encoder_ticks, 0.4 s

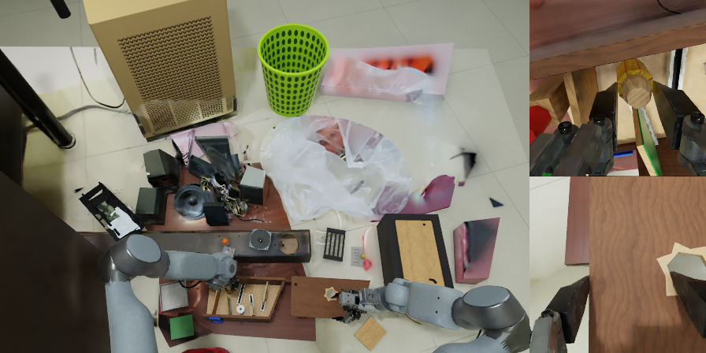R joints 21 36 -119 87 44 17 -20, 320 -232 119, 1 57 -82, 100 -2 -1, 69. L joints -17 -68 112 -82 -146 17 -29, 392 151 60, 0 0 -100, -20 -98 0, 27. Camera 74 -16 1528, 48 3 -88, 2 -100 -2
2281,2454,699,3040,2543,2246,1816,69,1853,1275,3327,1118,390,2246,1723,27

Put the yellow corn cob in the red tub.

2281,2454,699,3040,2543,2246,1816,50,1719,1350,3313,948,350,2257,1640,16
